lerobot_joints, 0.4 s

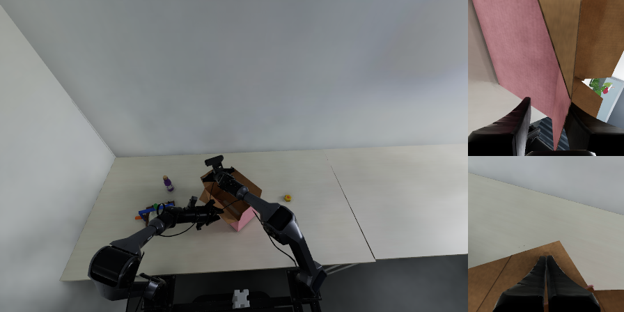R joints 46 128 -108 -31 33 42, 488 72 175, 69 27 -67, 36 -93 0, 0. L joints -20 86 -37 -86 41 16, 263 54 161, 26 -79 -56, 40 -44 80, 33. Camera -76 10 987, 64 -4 -77, -4 -100 2
{"right_j1.pos": 46.3, "right_j2.pos": 127.5, "right_j3.pos": -108.2, "right_j4.pos": -31.0, "right_j5.pos": 32.7, "right_j6.pos": 42.1, "right_grip.pos": 0, "left_j1.pos": -20.4, "left_j2.pos": 86.5, "left_j3.pos": -37.2, "left_j4.pos": -85.9, "left_j5.pos": 40.8, "left_j6.pos": 16.3, "left_grip.pos": 33}

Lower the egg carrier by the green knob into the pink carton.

{"right_j1.pos": 45.7, "right_j2.pos": 111.4, "right_j3.pos": -90.9, "right_j4.pos": -28.9, "right_j5.pos": 29.4, "right_j6.pos": 38.6, "right_grip.pos": 0, "left_j1.pos": -17.0, "left_j2.pos": 77.3, "left_j3.pos": -38.2, "left_j4.pos": -73.4, "left_j5.pos": 44.6, "left_j6.pos": 3.0, "left_grip.pos": 54}
